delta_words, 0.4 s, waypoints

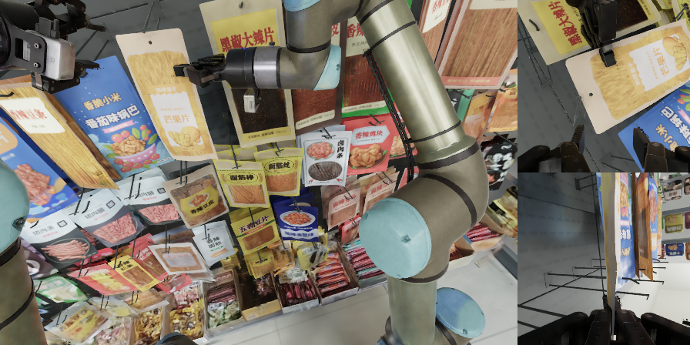R -205 209 547, -97 -5 23, -22 -11 -97, 3. L -297 109 451, 7 42 90, -48 81 -34, 54. Camera 1800, -12 70 71, 98 17 0

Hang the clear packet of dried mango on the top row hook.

R left 2 down 6 away 14 tipright 1 close 3 L right 0 tipaway 0 close 1
